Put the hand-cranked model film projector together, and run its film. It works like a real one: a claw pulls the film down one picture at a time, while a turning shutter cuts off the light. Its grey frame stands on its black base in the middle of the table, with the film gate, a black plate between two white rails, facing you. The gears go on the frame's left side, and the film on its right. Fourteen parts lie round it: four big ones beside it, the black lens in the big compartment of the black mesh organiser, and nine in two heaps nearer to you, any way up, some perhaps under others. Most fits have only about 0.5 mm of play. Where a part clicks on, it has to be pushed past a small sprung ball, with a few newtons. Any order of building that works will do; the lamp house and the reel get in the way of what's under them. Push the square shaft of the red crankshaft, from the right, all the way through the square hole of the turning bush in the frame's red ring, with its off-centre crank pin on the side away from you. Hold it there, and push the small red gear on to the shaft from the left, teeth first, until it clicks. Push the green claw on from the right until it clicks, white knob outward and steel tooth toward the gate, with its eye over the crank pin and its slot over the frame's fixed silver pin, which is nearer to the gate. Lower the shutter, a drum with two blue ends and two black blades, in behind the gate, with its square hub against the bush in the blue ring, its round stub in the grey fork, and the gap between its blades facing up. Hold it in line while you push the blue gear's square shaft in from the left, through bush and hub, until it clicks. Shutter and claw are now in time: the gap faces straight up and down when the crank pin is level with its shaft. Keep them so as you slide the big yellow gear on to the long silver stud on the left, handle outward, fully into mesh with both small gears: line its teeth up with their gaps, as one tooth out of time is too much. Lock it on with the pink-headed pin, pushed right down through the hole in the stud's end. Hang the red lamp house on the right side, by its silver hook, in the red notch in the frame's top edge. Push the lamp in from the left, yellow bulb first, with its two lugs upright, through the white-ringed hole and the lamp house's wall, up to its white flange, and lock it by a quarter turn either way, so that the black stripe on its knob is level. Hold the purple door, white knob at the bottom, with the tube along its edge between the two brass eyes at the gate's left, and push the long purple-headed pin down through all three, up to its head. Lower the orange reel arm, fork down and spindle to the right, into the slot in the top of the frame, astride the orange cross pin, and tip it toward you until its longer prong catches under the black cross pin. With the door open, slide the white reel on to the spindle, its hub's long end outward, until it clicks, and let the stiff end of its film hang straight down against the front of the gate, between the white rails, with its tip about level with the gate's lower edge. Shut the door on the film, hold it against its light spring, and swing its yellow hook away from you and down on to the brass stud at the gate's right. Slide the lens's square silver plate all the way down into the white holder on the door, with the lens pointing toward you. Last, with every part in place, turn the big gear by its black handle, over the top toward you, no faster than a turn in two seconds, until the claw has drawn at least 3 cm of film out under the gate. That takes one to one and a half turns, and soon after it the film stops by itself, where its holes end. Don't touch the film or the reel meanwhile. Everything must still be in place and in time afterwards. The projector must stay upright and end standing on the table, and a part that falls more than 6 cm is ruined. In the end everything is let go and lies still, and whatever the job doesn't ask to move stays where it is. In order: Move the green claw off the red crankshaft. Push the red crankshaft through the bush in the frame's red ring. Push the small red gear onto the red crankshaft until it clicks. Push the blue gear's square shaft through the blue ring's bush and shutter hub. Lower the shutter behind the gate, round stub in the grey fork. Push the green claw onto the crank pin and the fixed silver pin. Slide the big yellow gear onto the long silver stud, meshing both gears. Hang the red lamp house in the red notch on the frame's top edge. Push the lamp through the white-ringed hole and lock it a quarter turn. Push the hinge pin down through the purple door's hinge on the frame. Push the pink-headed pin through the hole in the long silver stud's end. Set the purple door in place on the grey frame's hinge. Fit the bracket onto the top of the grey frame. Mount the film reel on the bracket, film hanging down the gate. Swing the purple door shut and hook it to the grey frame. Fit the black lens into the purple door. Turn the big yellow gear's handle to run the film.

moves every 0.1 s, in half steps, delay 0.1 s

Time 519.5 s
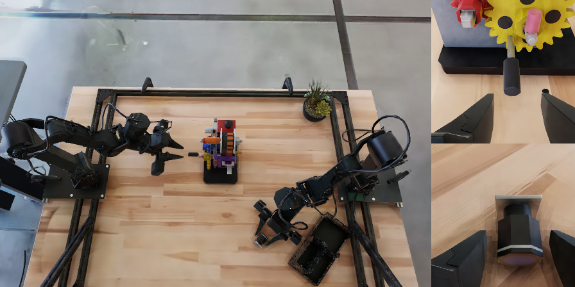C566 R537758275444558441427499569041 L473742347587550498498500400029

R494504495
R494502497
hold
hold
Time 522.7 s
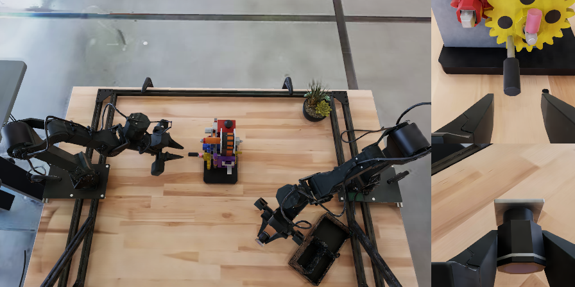C566 R536746275442557442429500570026 L473742347587550498498500400029

R468494514496530499490
R460490520493540499490
R456488524489546500490
R450484530485554502490
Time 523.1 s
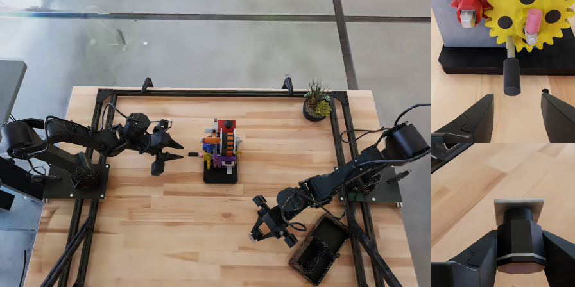C566 R528744278430556456449504586026 L473742347587550498498500400029

R450478533479560505490
R453472536473564508490
R456468539469564513490
R461464540465564517490
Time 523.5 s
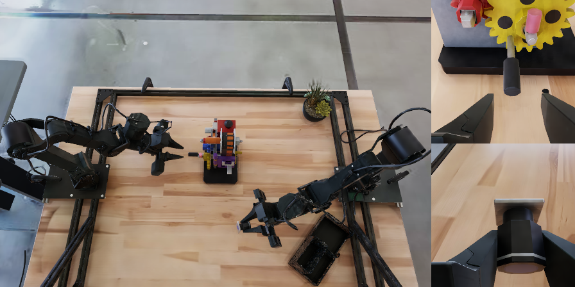C566 R519739285413546482488516598026 L473742347587550498498500400029

R469460542460564520490
R479458541459564524490
R488458540456560527490
R495458538456556530490
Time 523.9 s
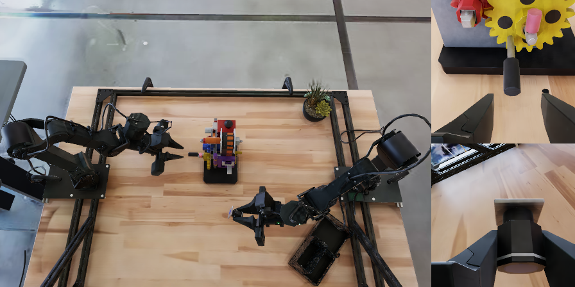C566 R514732292406532509521539589026 L473742347587550498498500400029

R502464537459552530490
R508468532460548531490
R512472528464542530490
R514476523469534528490
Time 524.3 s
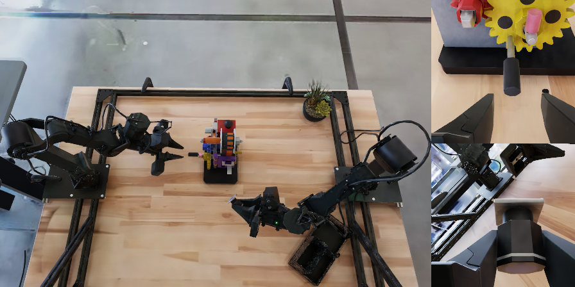C566 R514724299408517535537567564026 L473742347587550498498500400029

R513484518474528522490
R510488512481520518490
R507494507491512510490
R504498504496506504490
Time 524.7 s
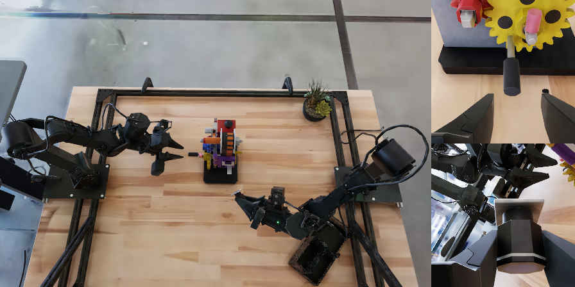C566 R516720302414510549535582545026 L473742347587550498498500400029

hold
hold
hold
hold
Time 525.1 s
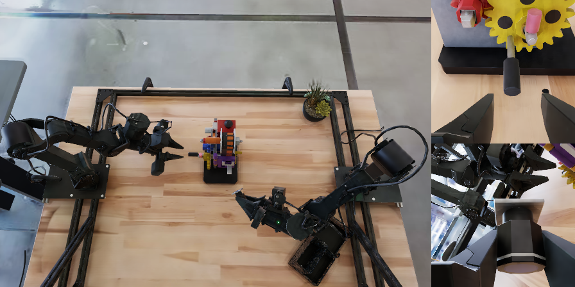C566 R516720302414510550535582544026 L473742347587550498498500400029

R492496514493506507490
R475486551474526525490
R461478595457546547490
R463474620449556562490
R474482617454552561490
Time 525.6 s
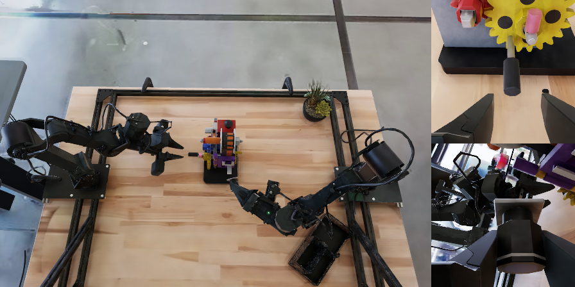C566 R511717314425504566522595520026 L473742347587550498498500400029

R488490581471536544490
R496498534488516519490
R499500504
hold
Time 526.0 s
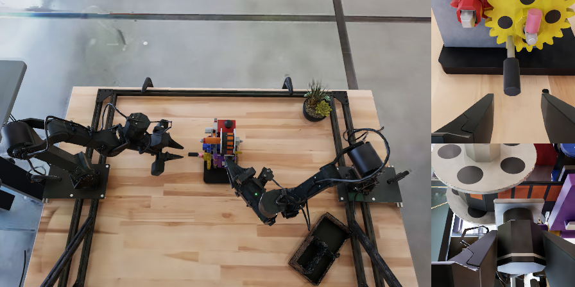C566 R508716328441499581500600501026 L473742347587550498498500400029

hold
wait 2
R500508503
R499516504
R499520504
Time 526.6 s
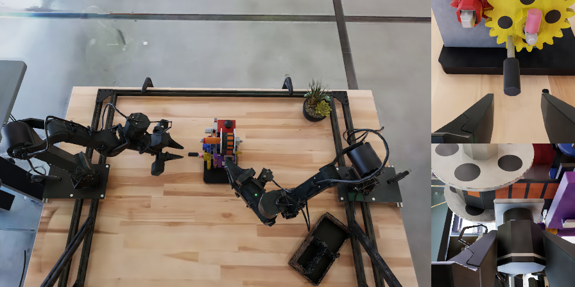C566 R508717328441499581500600501026 L473742347587550498498500400029

R500518503
R500520503
R499518501
R500512500
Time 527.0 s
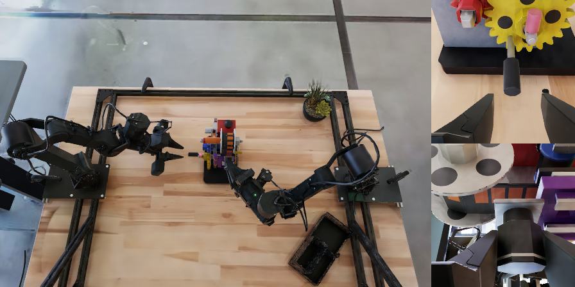C566 R508720329441500581500600501026 L473742347587550498498500400029

R500510500
R500512500
R501514501
R500512500
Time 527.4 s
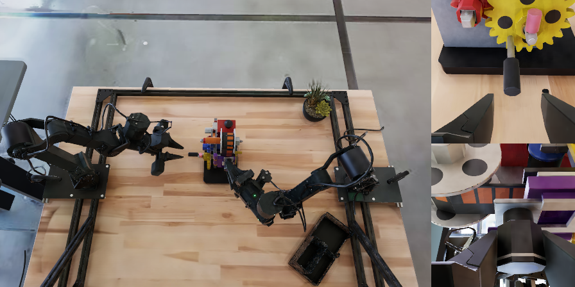C566 R508722329441499581500600501026 L473742347587550498498500400029

R500512500
R500512500
R499508499
R500508500
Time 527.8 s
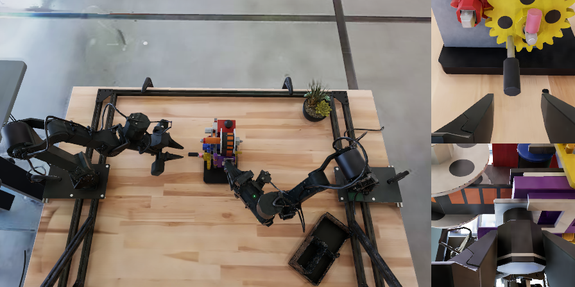C566 R508724329441500581500600501026 L473742347587550498498500400029

R500510500
R500510500
R500510500
R500510500
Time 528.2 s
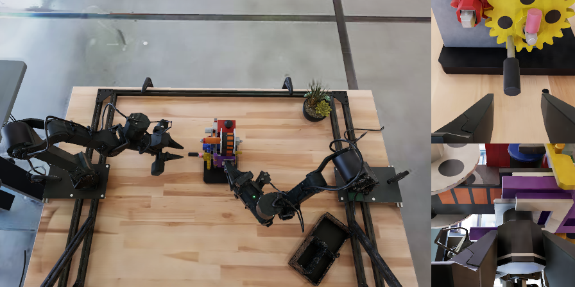C566 R508726329441500581500600501026 L473742347587550498498500400029

R500510500
R500510500
R500510500
R500508500
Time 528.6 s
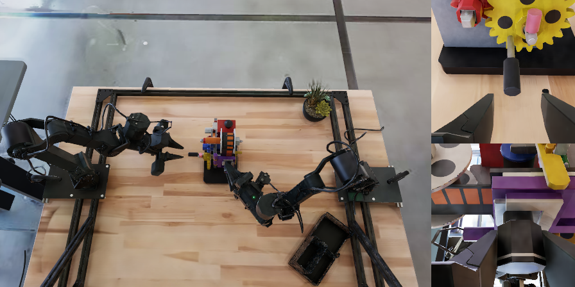C566 R508727329441499581499600500026 L473742347587550498498500400029

R500504500
hold
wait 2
R500502500500500500514
R500502500500500500510
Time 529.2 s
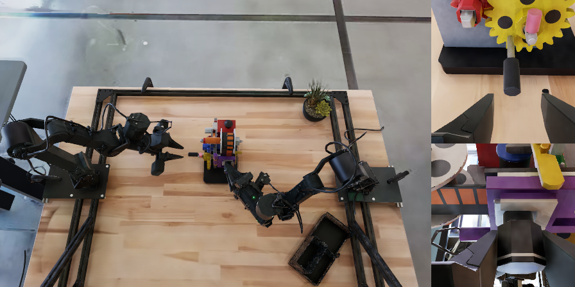C566 R508728329441499581499600500026 L473742347587550498498500400029

R500500500500500500508
hold
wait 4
R513502495
R524502492
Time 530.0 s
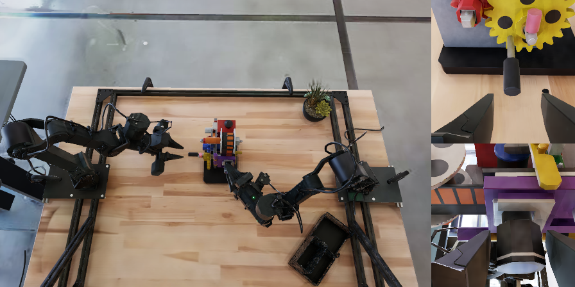C566 R509728329441500580500600500035 L473742347587550498498500400029

R518502495
R518496498
R524492498
R529492495
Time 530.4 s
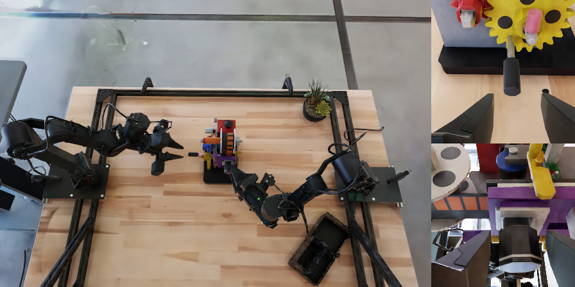C566 R513727328440499580500600500035 L473742347587550498498500400029

R529494495
R520494496
R520492496504500493500
R522488496507500487500
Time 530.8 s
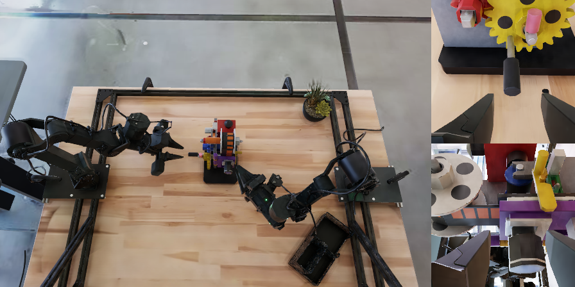C566 R517726327440499580500600501035 L473742347587550498498500400029

R527488495508500486500
R518492498505500491500
R508502497509498484500
R504512496513498477500
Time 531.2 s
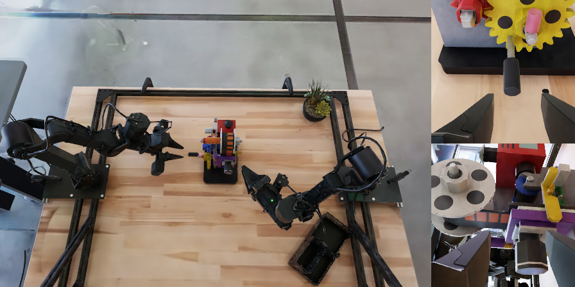C566 R521724326440500580508600505035 L473742347587550498498500400029

R503518494519498471500
R501520493521498468500
R500522492521498465500
R501524490521498465500
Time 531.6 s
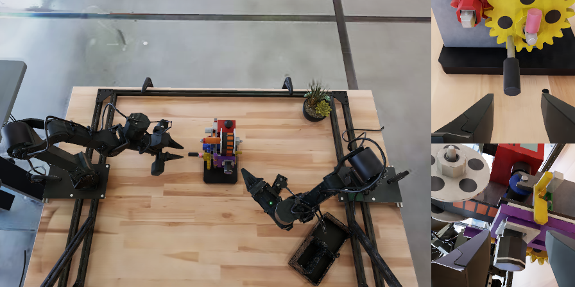C566 R522727325439502579528594518035 L473742347587550498498500400029

R500522492521496468500
R501522493523496467500
R501524493523496467500
R503524494521498468500
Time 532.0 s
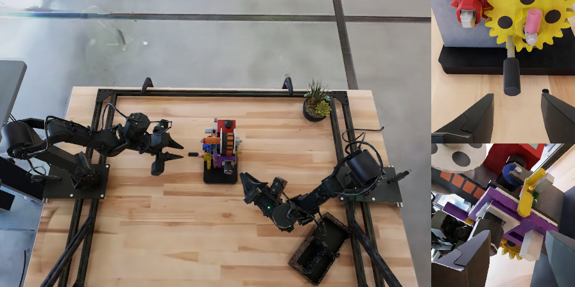C566 R522731324438504579547582532035 L473742347587550498498500400029

R503522494521498468500
R502520491523496467500
R504522493523496467500
R503520494520496469500
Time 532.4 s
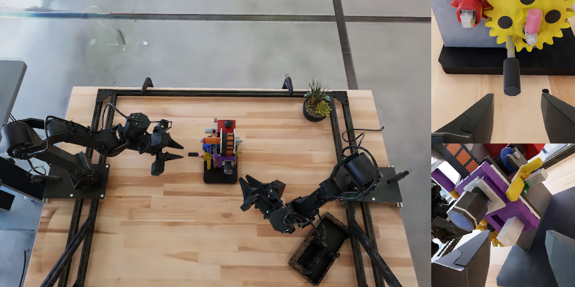C566 R522736322438507578563563545035 L473742347587550498498500400029

R503514497513498480500
R503512497512498481500
R501514496515498478500
R503512497516498480500
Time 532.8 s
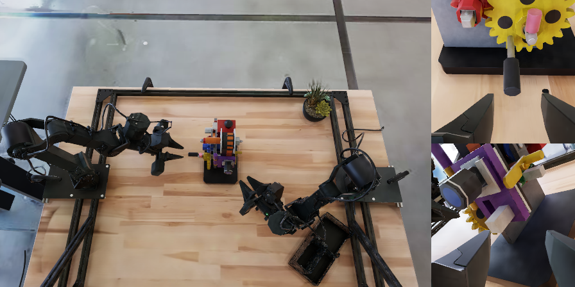C566 R523739321437509577572545553035 L473742347587550498498500400029

R503512497513498482500
R503512497513498482500
R503512497511498483500
R503508497511498485500
